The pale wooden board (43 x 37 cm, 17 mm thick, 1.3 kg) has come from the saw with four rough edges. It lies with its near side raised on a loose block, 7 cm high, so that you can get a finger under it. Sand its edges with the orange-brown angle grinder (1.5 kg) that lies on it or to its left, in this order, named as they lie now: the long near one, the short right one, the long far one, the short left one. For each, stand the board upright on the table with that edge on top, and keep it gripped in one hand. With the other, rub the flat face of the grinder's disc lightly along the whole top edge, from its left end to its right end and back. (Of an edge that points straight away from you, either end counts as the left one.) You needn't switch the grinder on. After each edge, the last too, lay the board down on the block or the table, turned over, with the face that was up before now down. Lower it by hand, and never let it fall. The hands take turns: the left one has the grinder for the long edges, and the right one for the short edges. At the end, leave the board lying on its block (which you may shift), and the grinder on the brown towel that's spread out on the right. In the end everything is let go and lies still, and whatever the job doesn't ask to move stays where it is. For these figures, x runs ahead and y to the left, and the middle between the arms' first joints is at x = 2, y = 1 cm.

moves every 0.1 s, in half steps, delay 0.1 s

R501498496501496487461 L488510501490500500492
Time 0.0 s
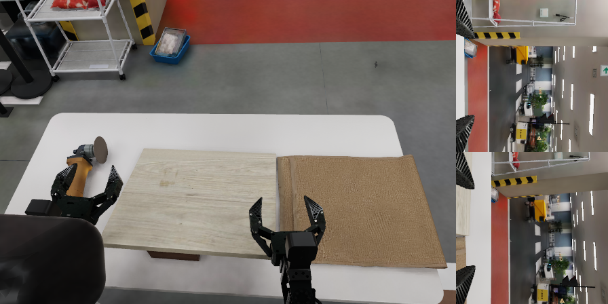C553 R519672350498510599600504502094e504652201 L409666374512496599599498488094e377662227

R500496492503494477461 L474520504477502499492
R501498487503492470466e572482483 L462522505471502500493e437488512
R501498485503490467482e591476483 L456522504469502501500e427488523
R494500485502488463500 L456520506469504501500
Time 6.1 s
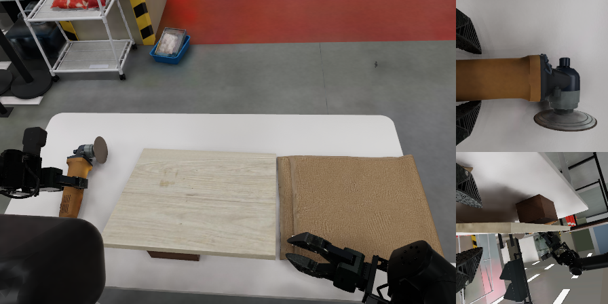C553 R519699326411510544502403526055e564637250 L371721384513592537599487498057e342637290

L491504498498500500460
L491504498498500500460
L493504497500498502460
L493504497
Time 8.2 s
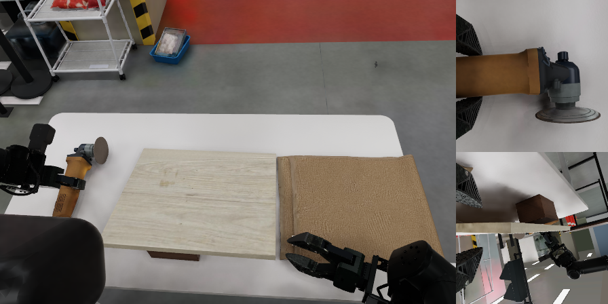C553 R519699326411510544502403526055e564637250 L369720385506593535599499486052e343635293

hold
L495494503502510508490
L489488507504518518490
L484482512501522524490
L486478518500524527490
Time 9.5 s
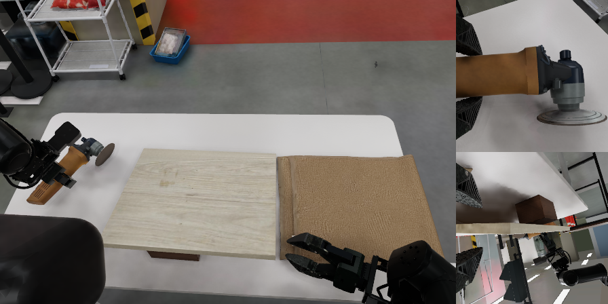C553 R519699326411510544502403526055e564636251 L360714393479587544573544448052e343626301

L505482523521530518490
L507482523521530518490
L507484521520528516490
L507486521522528514490
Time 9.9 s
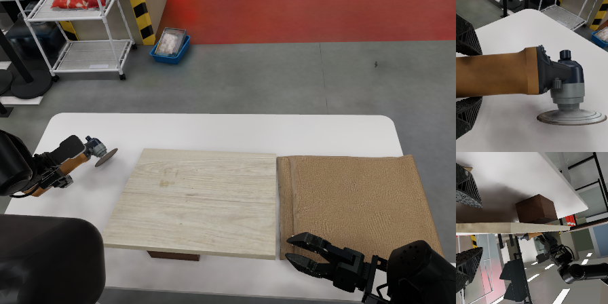C553 R519699326411510544502403526055e564636251 L358712396477577559555561442052e338624298

L506488519522528514490
L506488517524528515490
L506490517524528513490
L506492515523526511490
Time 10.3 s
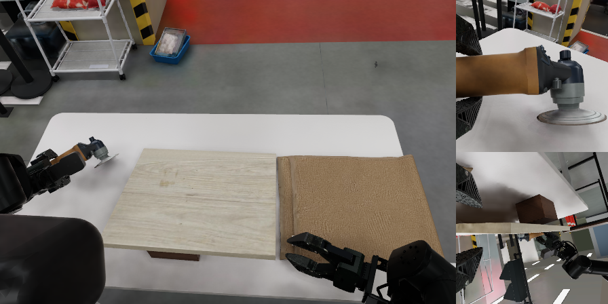C553 R519699326411510544502403526055e565636251 L358710400483564575535575444052e334623293

L506492515523526511490
L503494514525526511490
L503496514525526511490
L503496514525526509490
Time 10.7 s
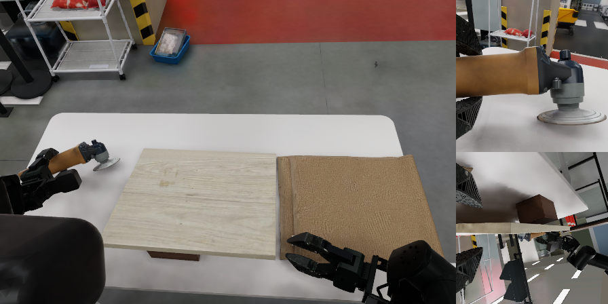C553 R519699326411510544502403526055e565636251 L358709403493549587518586453052e332623289

Re507490503 L501498512524526507490
Re507490503 L500498510524526507490
R499502494 L503470512522522505490
L503442514517520504490
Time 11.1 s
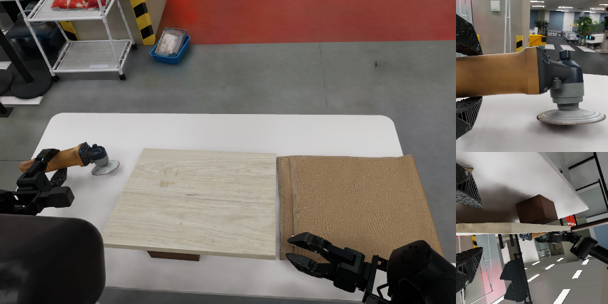C553 R519699326411510544502403526055e565635251 L358708406508533594506594466052e331624287

L504426519517516502490
L500408529519512502490
L507396529520512499490
L513392528520512497490
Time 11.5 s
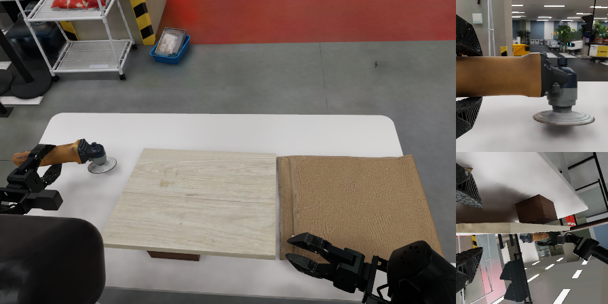C553 R519699326411510544502403526055e565635251 L358699406518527594499596472051e329621285

L512418524516508496490
L510414526516506496490e489488488
L514402525516510498490e487482487
L514388525518510498490
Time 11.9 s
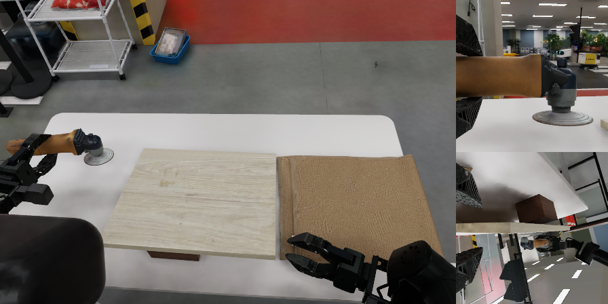C553 R519699326411510544502403526055e565635251 L360688408525522594497597478051e326617283

L507416523514506497490
R487502507 L512414524514506497490
R475502516 L516402523516508496490
R468500520 L516382525519510496490
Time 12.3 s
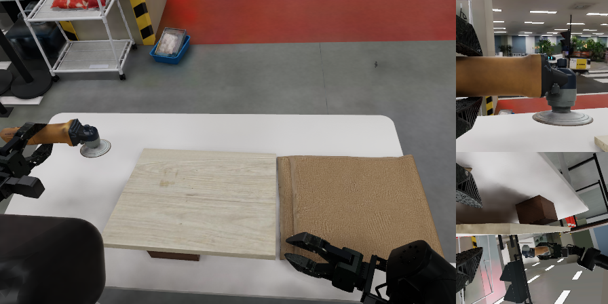C553 R518699327411511544501404526055e565635251 L362678409530519593496598482051e324613281

R480498513 L512406524516506496490
R476500514 L511412522514506497490
R466502520 L517404519514508497490
R456500522 L519382522518510496490
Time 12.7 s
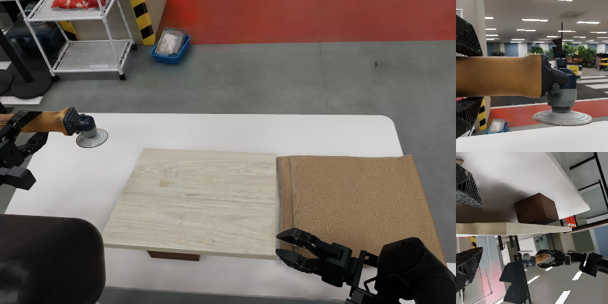C553 R512700330411511544501404526055e563637252 L363667410535515592495599486051e323610280

R473498515 L513402522518506496490
R473500515 L513408520516506496490
R464502521 L519402518516508496490
R454500523 L521380522518510496490
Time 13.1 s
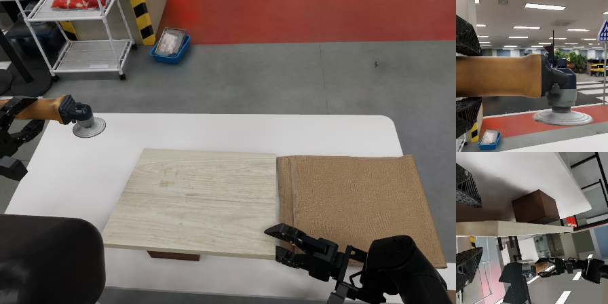C553 R505701333411511544501404526055e561640252 L366656412540511591495599491051e322607279

R473500515 L513402520516506496490
R491498506 L512406518515506494490
L518402516515508494490
L521382520519508496490
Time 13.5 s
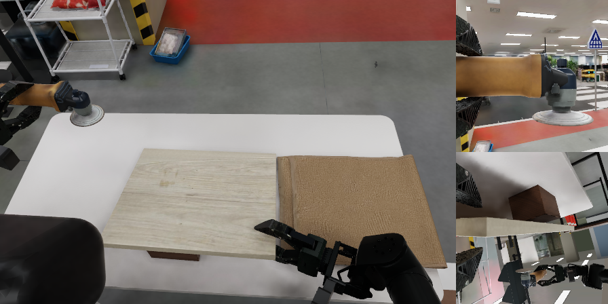C553 R501701335411510544502403526055e559642253 L369644414546507589495600495051e321605279

L510402518516504496490
R500500500500500502460 L514408517513506495490
R500500500500500502460 L521402518511510495490
R500500500500500500460 L525380521515510494490
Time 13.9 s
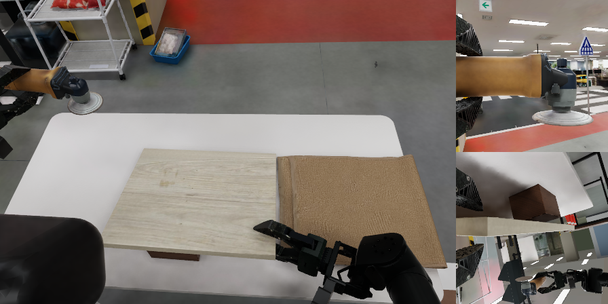C553 R501701336411509544502403525036e559642253 L373634416551504586495600499051e321604280

R500500498500500500473 L514398517515506494490
R500500498500500500484 L517408519511506495490e507504513
R500500500500500500484 L527406520507510496490e511506522
R500500500500500500484 L531392520510512491490
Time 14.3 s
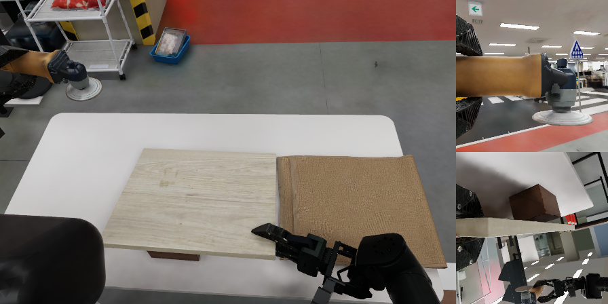C553 R501701336411509544503403526017e559642253 L377623418556502583494600501051e323604283

L518406516511508493490
L514416515511504493490
L519422512509502494490
L525422509509504494490
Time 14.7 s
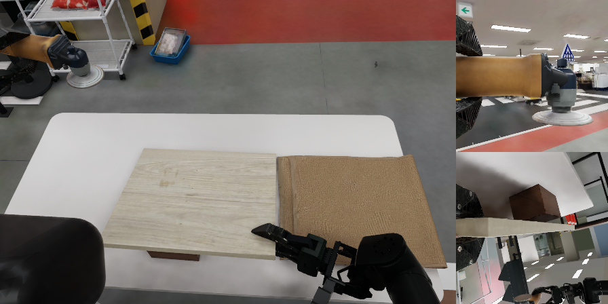C553 R501701336411509544503403526017e559642253 L381615421560502580495600502051e325604287

L522424507511504493490
L516430507510502491490
L510436506508502492490
L510438506509502494490
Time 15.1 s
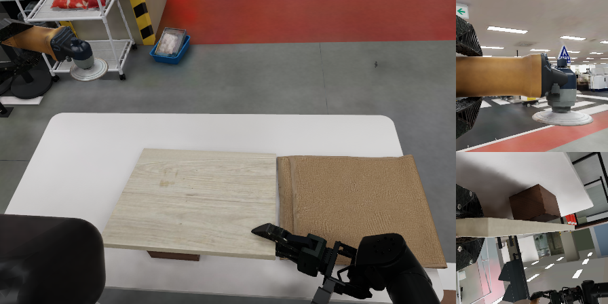C553 R501701336411509544503403526017e559642253 L385611422562501579495600502051e326604289

L512436506509502494490
L512436506509502494490
L509436504508502492490
L505440503508500492490
